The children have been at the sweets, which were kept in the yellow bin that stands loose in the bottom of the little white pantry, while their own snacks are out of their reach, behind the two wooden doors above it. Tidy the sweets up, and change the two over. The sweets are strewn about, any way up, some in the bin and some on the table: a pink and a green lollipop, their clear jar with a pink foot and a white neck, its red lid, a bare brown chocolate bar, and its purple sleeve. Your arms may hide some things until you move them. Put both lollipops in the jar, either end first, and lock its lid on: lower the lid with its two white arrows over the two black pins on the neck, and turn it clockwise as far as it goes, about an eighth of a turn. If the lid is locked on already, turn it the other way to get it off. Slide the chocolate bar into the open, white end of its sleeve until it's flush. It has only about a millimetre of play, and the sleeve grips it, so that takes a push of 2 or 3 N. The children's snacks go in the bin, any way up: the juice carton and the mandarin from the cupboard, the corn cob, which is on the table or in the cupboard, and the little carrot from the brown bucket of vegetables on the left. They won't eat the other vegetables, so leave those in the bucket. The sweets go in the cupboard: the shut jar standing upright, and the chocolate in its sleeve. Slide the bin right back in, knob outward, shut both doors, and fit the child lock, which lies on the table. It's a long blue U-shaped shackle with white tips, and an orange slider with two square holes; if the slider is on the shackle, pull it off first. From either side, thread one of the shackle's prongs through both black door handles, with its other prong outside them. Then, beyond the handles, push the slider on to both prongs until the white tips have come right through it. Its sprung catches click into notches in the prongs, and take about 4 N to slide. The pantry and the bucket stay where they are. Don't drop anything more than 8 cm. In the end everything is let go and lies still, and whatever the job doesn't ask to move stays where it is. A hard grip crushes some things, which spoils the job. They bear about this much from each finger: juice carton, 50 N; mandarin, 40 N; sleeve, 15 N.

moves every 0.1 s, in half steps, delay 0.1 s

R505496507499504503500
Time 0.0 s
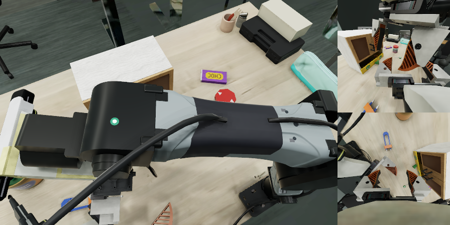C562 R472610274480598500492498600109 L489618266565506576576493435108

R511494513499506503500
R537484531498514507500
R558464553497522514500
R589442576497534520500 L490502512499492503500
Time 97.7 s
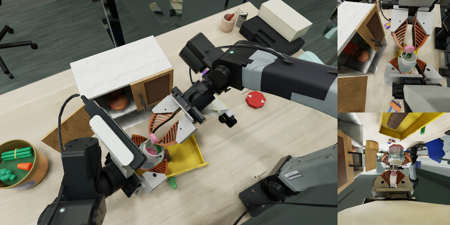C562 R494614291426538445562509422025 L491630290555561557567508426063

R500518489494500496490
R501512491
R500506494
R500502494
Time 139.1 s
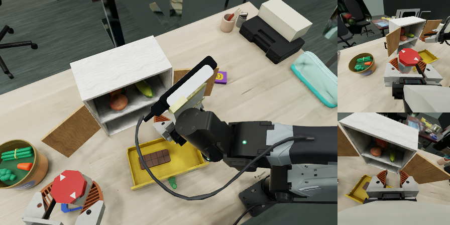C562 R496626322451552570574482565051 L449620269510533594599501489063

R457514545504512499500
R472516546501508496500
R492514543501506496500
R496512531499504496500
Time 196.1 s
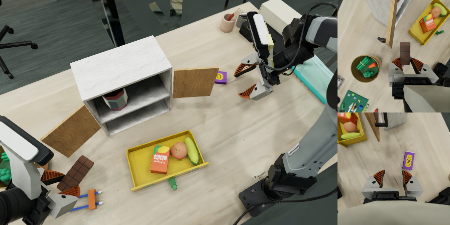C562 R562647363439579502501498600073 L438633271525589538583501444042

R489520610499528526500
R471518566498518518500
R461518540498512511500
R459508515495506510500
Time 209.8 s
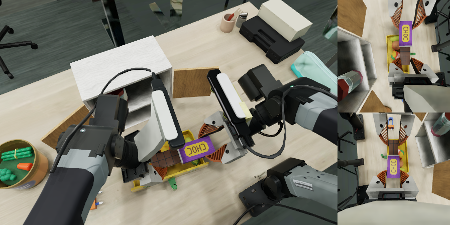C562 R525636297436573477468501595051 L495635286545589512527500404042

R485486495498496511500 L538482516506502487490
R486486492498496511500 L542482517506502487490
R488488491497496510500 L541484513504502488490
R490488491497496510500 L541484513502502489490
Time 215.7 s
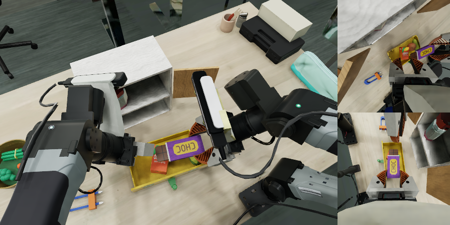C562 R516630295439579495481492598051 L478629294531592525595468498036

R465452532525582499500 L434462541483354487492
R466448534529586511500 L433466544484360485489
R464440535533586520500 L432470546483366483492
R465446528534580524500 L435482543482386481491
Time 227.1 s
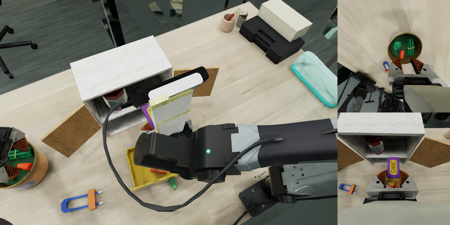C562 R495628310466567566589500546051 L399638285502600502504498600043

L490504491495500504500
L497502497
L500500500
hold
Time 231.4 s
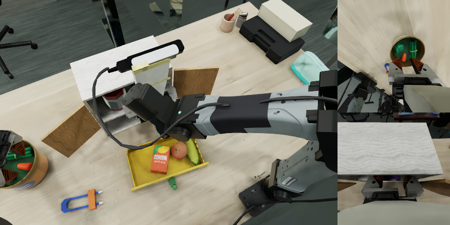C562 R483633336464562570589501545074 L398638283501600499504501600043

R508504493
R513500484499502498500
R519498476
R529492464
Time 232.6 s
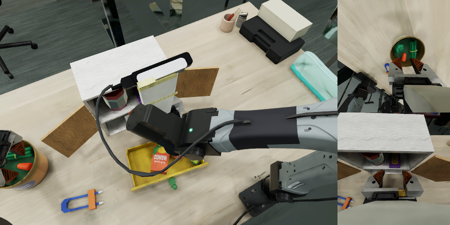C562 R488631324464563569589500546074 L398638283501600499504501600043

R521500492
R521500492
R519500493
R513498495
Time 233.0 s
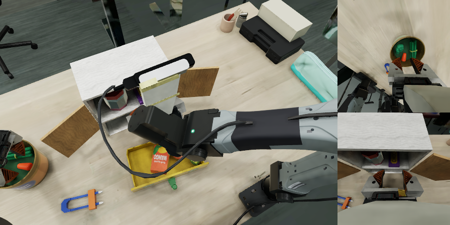C562 R489631323464563569589500546074 L398638283501600499504501600043

R508498497
R504500499
hold
hold
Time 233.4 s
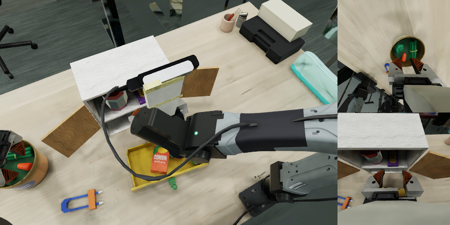C562 R490631323465562570590501545074 L398638283501600499504501600043

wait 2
L496506501500502500500
L493512505503506501500
L493522505503508501500
L496530499499508498500
L499528496497506497500
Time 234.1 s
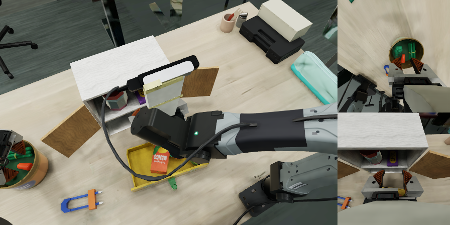C562 R490631323465562570590500545074 L397641284499600501507499600043

L498528494
L502526493
L503524490496500495500
L502516493
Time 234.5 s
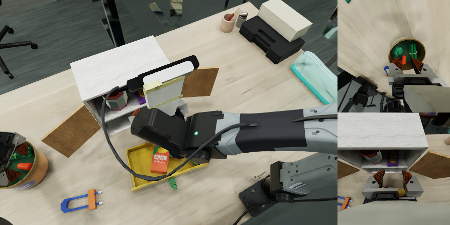C562 R490631323465562570590500545074 L397643284500600501508499600043

L498514494
L499512496
L499512496
L499512496
L499512496
L499510496
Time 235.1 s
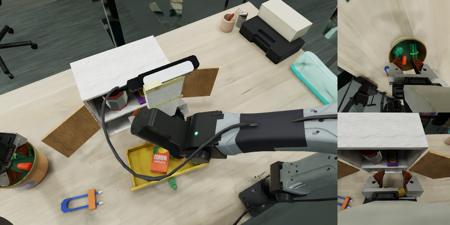C562 R490631323465562570590500545074 L397644284501600500508500600043

L497506497
hold
hold
hold
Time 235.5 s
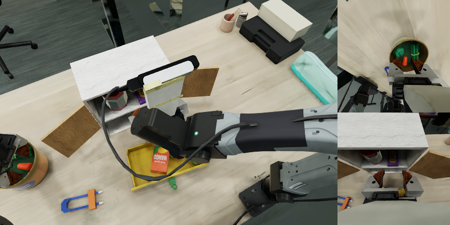C562 R490631323465562570590500545074 L397645284501600500508500600043

hold
L500500500500500500495
L500500500500500500495
L500500500500500500494
L500500500500500500494
L500500500500500500494
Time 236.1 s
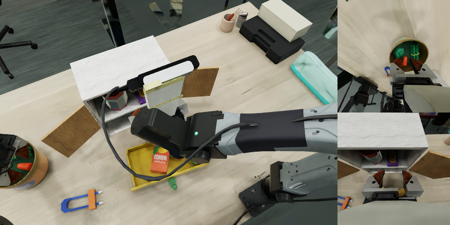C562 R490631323465562570590500545074 L397645284501600500508500600034

L500500500500500500494
L500500500500500500494
L500500500500500500494
L500500500500500500494
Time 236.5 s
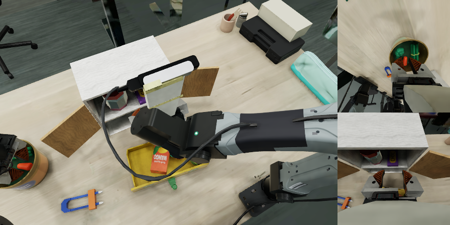C562 R490631323465562570590500545074 L397645284501600500508500600025

L500500500500500500494
L500500500500500500494
L500500500500500500494
L500500500500500500494
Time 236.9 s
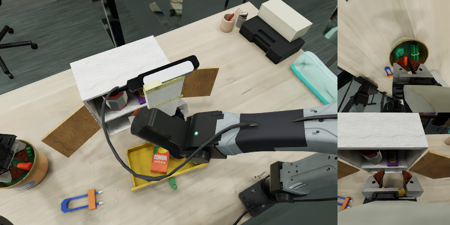C562 R490631323465562570590500545074 L397645284501600500508500600019

L500500500500500500495
L500500500500500500495
L500500500500500500507
hold
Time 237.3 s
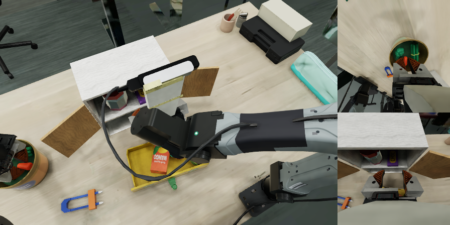C562 R490631323465562570590500545074 L397645284501600500508500600019

hold
hold
R509498488496492489500 L505492496497500499500
R520496478494484477500 L509484490495500498500
R522458462487466471495 L509462490
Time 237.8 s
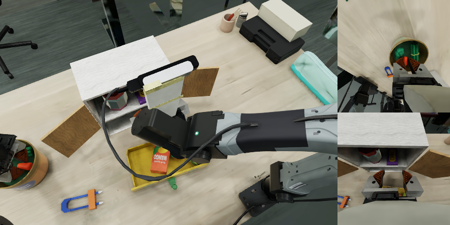C562 R494633321469567567588494547074 L397645283502600499508501600019

R513414455484450474495 L507440491497500497500
R500358464481434488494 L492420507
R495332474479422495494 L483414517507500508500
R499332504482414504494 L480432520510500509500
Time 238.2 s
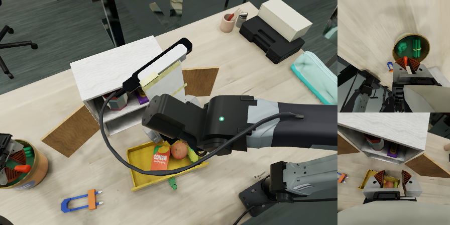C562 R501614317463580547568489572065 L399635282504600497508503600019

R495342521487408511494 L480452520510500509500
R498372548495408517494 L486470514506500506500
R497392563503408520494 L493478509
R506440581508412521494 L496482506
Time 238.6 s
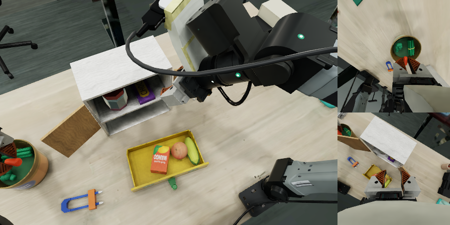C562 R506594328447579531546495589058 L397632283502600499508501600019

R510476592510414522494 L496482506
R522520590508420523494 L496482506
R528542588509422524494 L494482506
R531558561507432525494 L496484506
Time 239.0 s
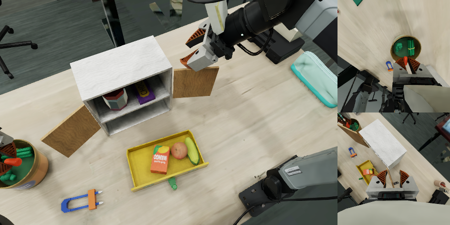C562 R515599347437577511517499599049 L397631284502600499508500600019

R527562544507442525494 L497490503
R522542507506456521494
R523534481502470516494
R519518459498484513494
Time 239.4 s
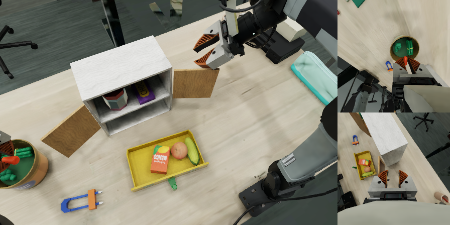C562 R521609351431573498496499600041 L397630284501600500508500600019

R518508444495494510494
R511488436499502509494
R505476437502508510494
R493478441500518511494
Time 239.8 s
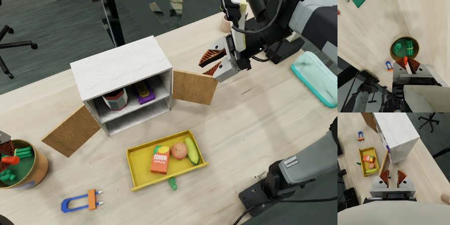C562 R525611342431572497495499600033 L397630284501600500508500600019

R488486443493528509494
R476492441488536507494
R472496442482544504494
R466500447481550505494
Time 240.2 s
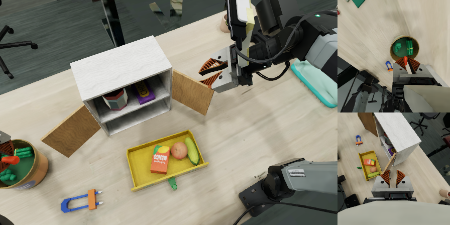C562 R521609332428569511507492599024 L397630284501600500508500600019

R463504452478556504494
R460508461478558504494
R458512473477560502494
R455514487479560501494
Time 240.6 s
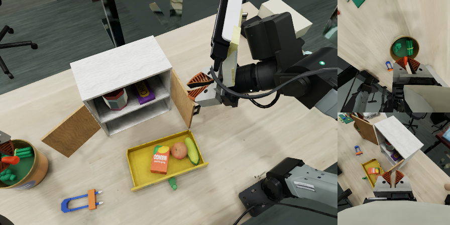C562 R512607322429566523526494596016 L397630284501600500508500600019

R454516496484560502494
R451516507485558501495
R450518514487554498495
R449520525488550496495
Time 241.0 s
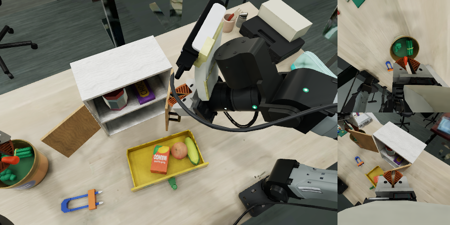C562 R502609317434568533544499590006 L397630284501600500508500600019

R448502532494546500495
R449480540500540506500
R452474539502536506500
R458478537502530506500
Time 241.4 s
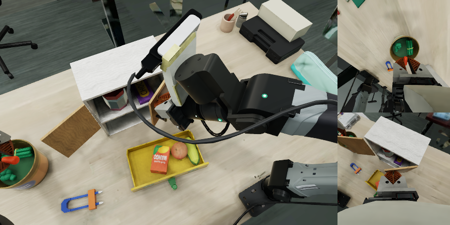C562 R494612319442571541558500581000 L397630284501600500508500600019

R462480535501524504500
R470482528499518504500
R474482522501512504500
R482484515501508504500
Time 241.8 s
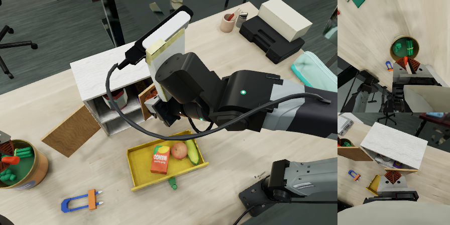C562 R491612321446571546565500576000 L397630284501600500508500600019

R485484512501506504500
R485484512501504504500
R485484512
R485484512
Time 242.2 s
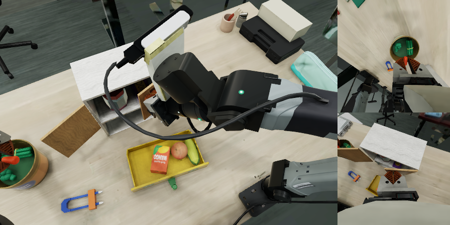C562 R490611322446570546565500576000 L397630284501600500508500600019

R489488510
R494492506
R497496503
hold
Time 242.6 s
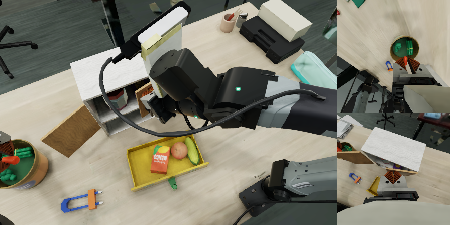C562 R489610322446569547566500575000 L397630284501600500508500600019

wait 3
R499500503500502500500
R498500505500504500500
R495500508500506500500
R493500511500508500500
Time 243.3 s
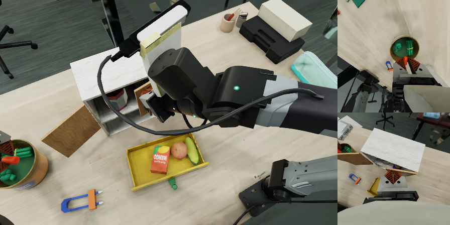C562 R488610323446569548567501574000 L397630284501600500508500600019

R491500512500508500500
R489500510500508500500
R491500510500506500500
R492500507
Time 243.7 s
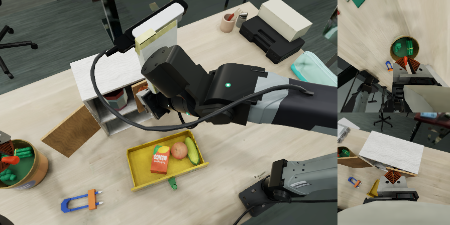C562 R486610325448569551570501571000 L397630284501600500508500600019

R493500505
R494500506500502500500
R496502506
R498502505
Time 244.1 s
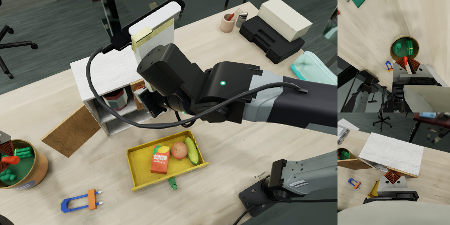C562 R486609326449569551571501571000 L397630284501600500508500600019

R498502505 L509494490499508504500
R498502505 L517488481498518507500
R504502501499504498500 L551474452495538510500
R512502493 L576456434495554517500
R529500481498504494500 L607442425499578522500
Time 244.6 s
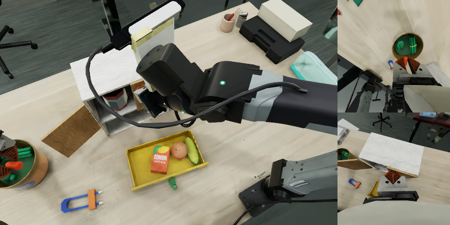C562 R486609326449569551571501570000 L403629278502600497519503598019

R545500466497504492500 L626446431502596523500
R559476464497506492500 L640468451500614517500
R567448469501510496500 L641490472500626513500
R570418504503518501500 L639508502501636508500
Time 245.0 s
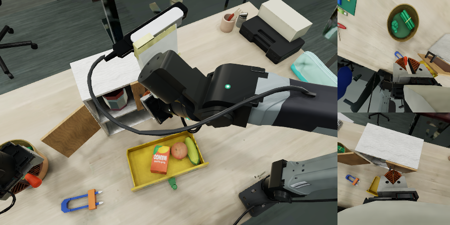C562 R494609321458576550574496567000 L430621272493600503573503569019

R564396536505522509500 L638518522502640506500
R570392570505528513500 L638524541503642503500
R582400591505534513500 L642528546503644503500
R578412591503534509500 L645534547501644504500
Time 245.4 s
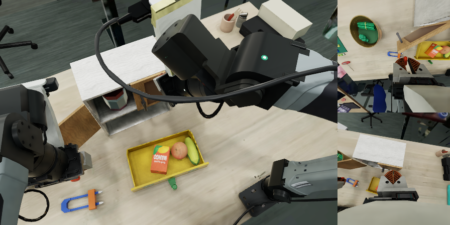C562 R503594331463572558583498556000 L451622280494599510599505510019

R567426580502528506500 L645542543499644504500
R541452560501520504500 L644554539492642507500
R526476542501512502500 L642562533486640509500
R514496516 L636560540484628508500
